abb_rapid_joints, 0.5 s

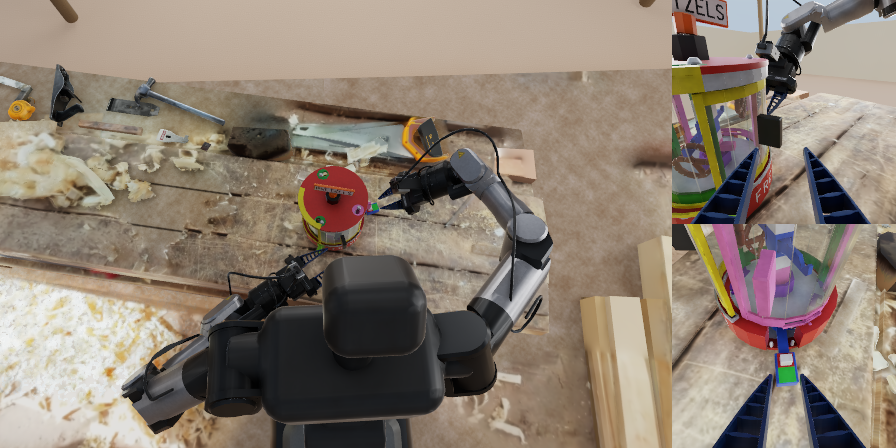R joints -68 -59 76 -62 37 -64 -16, 428 -136 68, -6 74 -67, 98 16 8, 26. L joints 14 52 -38 -123 -9 -21 60, 254 32 124, 55 -84 0, -84 -55 2, 41. Camera -14 33 1271, 30 -2 -95, -5 -100 1
T_ROB_R: MoveAbsJ [-67.6,-59.4,76.1,-61.9,36.6,-63.9,-15.9], vmax, fine, tool0;
T_ROB_R: g_MoveTo 25.7;
T_ROB_L: MoveAbsJ [14.4,52.0,-37.6,-123.2,-8.6,-21.4,59.8], vmax, fine, tool0;
T_ROB_L: g_MoveTo 41.2;

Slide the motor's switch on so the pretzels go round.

T_ROB_R: g_MoveTo 26.4;
T_ROB_L: MoveAbsJ [10.0,79.0,-22.6,-134.6,-2.3,-30.0,34.5], vmax, fine, tool0;
T_ROB_L: g_MoveTo 39.9;
